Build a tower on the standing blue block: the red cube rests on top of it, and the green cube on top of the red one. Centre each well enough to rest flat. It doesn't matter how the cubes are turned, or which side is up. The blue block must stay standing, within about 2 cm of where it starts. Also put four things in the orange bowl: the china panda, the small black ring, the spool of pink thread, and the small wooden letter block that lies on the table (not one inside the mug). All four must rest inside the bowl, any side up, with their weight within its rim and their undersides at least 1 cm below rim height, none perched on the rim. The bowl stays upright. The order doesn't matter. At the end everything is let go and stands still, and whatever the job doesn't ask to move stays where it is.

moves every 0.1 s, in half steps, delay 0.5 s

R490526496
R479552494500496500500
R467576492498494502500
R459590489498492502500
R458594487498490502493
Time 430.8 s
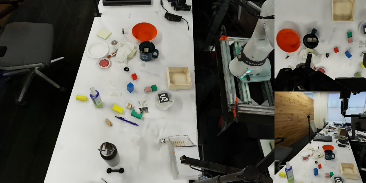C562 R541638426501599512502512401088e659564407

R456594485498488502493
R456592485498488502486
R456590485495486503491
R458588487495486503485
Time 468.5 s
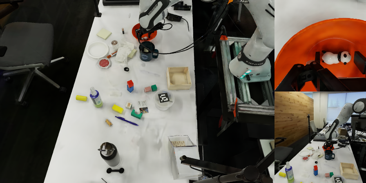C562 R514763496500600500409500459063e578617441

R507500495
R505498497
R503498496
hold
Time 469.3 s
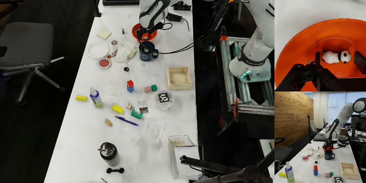C562 R514762495501600501408501460063e578616441

R500470498
R498440498
R491404480498498500500
R488378462498496500500
R482384440498494498500
R480402424498492498500
R478432415501492496500
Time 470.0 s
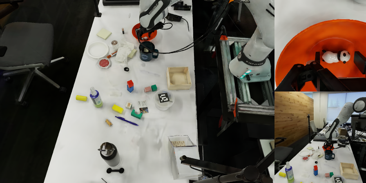C562 R513760495500600501408500460063e579613440

R478454415501492496500
R477472421501492496500
R476480425500492498500
R473484429500492498500
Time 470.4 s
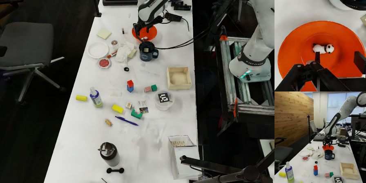C562 R509744488499600500410499457063e582604436

R471486428500492498500
R468488428500492498500
R464492425500492498500
R462496425500492498500
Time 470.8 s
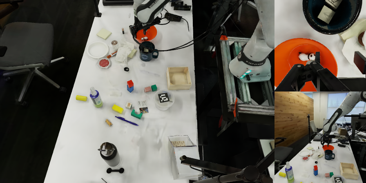C562 R504738474500600500412499453063e584598428

R460498424500492498500
R458502426500492498500
R455506428500492498500
R453516429500492498500
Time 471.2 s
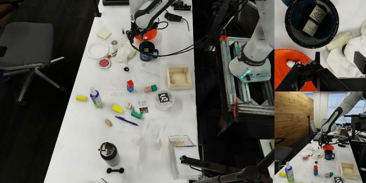C562 R499736462500600500414500449063e583597423

R451524431500492500500
R448542437500494500500
R447556440500494498500
R451568455502494498500
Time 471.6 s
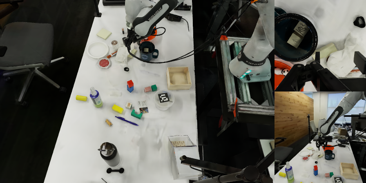C562 R494736449500600500416500445063e582597418

R455572466
R459570479502496500500
R463552492
R465548500
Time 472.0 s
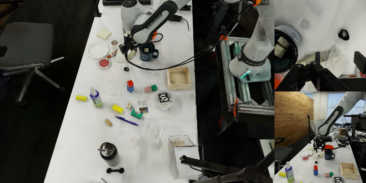C562 R490737437500600499419500442063e580599414

R467542505
R469542505
R471542503501498504500
R471540503
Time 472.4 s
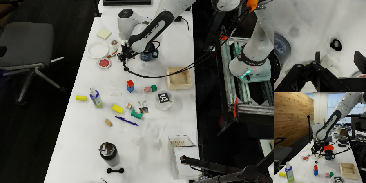C562 R488745431502600500420501440063e576605412

R471540503
R471540503
R471538503501498506500
R471532505501498506500
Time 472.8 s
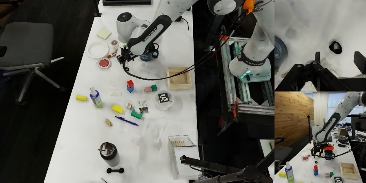C562 R487749430503600500420502440063e575608412

R471526505
R472520508
R472518508
R474518508
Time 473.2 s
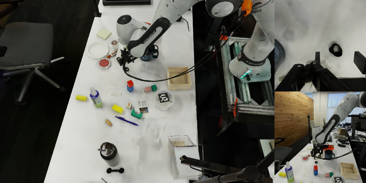C562 R487752430503600500421502439063e574610412

R474518508
R479518507
R485516506
R491510505
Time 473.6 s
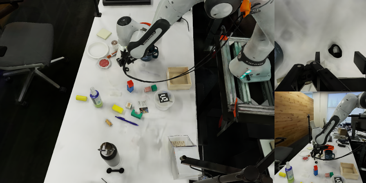C562 R486753430502600500421502439063e573611412

R496502501
hold
R501494496
R503494496
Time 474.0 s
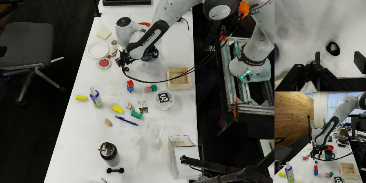C562 R484755430501600501421501439063e572613412

R505496497
R506496499
R506496499
R506496499
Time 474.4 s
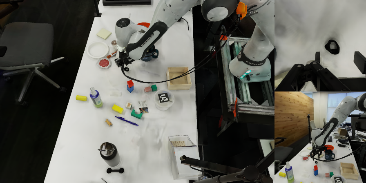C562 R483756431500600501421500439063e572615412

R507496497
R507496497
R507496497
R507496497
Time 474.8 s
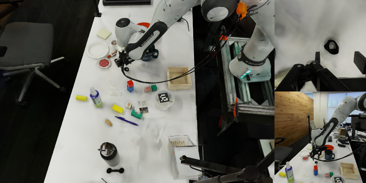C562 R483756431500600501421500439063e572615412

R506496499
R504496499
R504496499
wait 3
R500518502500494500500
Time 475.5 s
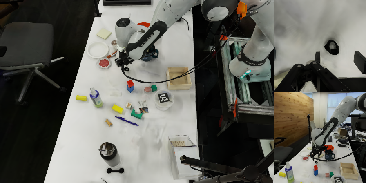C562 R483755431500600500421500439063e572614412

R500532502500490500500
R499542504500488500500
R495540505500490500500
R490542509502494502500
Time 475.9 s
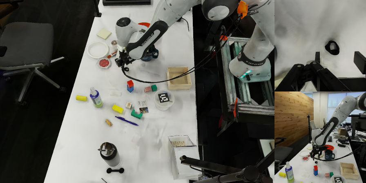C562 R483755431500600500421500439063e572614412

R485540508
R481540507
R481540507
R479538507
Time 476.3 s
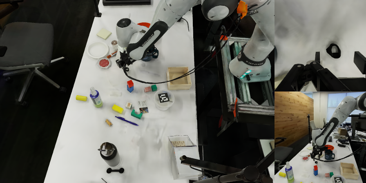C562 R485757430502600499424501435063e572615413

R476538508
R476532508
R476528508
R476524508
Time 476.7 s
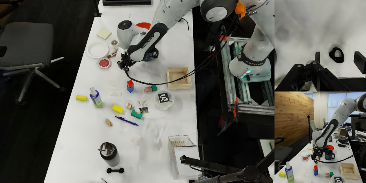C562 R486760430502600499425501434063e571616413

R476522508
R476522508
R481520507
R485516506502500500460
